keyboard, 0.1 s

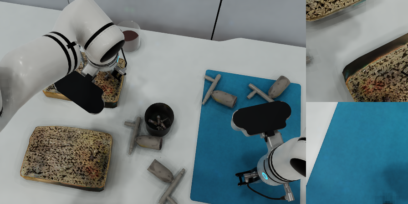R 208 755 176, -2 99 10, 99 0 17, 2. L -106 725 428, -8 93 35, -80 -27 53, 17. Camera 775, 0 90 43, 100 0 0

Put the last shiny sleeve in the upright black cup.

R> x2 L> f1
